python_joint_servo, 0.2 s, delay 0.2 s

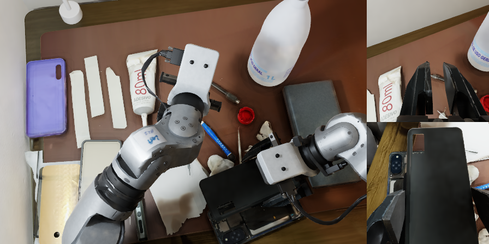R joints -18 -62 21 -18 17 12 71, 190 -115 66, -10 67 -74, 99 16 0, 73. L joints -58 13 -35 -1 -56 55 44, 387 -57 132, 82 -35 -46, -44 -90 -9, 15. Camera 105 29 712, 31 -7 -95, -21 -98 0
right.servo_j([-0.318, -1.080, 0.369, -0.312, 0.295, 0.217, 1.237])
right.gripper.move(0.073)
left.servo_j([-1.019, 0.229, -0.607, -0.010, -0.976, 0.964, 0.774])
left.gripper.move(0.015)

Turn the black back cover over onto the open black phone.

right.servo_j([-0.191, -1.105, 0.348, -0.367, 0.284, 0.166, 1.185])
right.gripper.move(0.062)
left.servo_j([-1.019, 0.229, -0.607, -0.010, -0.975, 0.964, 0.776])
left.gripper.move(0.014)
